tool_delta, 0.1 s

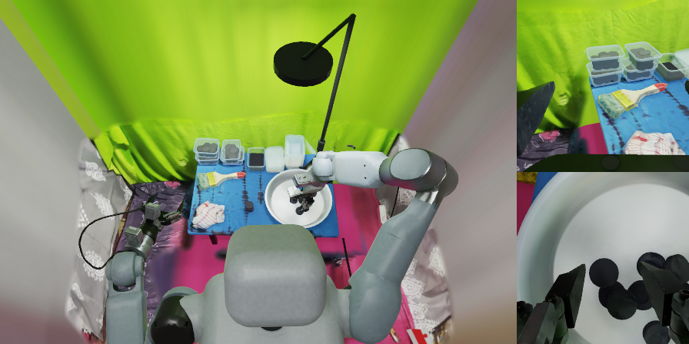R 146 1142 569, -23 97 0, -29 -7 95, 48. L -320 969 518, 24 26 94, 97 1 -25, 101. Camera 1216, -1 84 54, 100 1 0

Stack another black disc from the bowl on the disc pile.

R491497499501499497501
